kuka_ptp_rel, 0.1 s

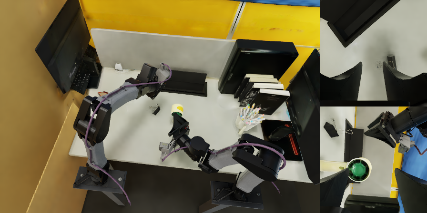R joints 63 95 21 70 19 -91, 257 0 161, 72 69 -6, 2 7 100, 87. L joints -25 103 77 -19 2 18, 437 117 138, 63 -33 -70, -61 -77 -19, 39. Camera -189 46 957, 54 3 -84, 10 -99 3

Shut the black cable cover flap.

R: PTP_REL {A1 0.10, A2 -0.08, A3 -0.03, A4 -0.05, A5 0.13, A6 0.00}
R: GRIP(87.0)
L: PTP_REL {A1 1.05, A2 1.44, A3 1.19, A4 1.18, A5 1.39, A6 4.51}
L: GRIP(38.9)
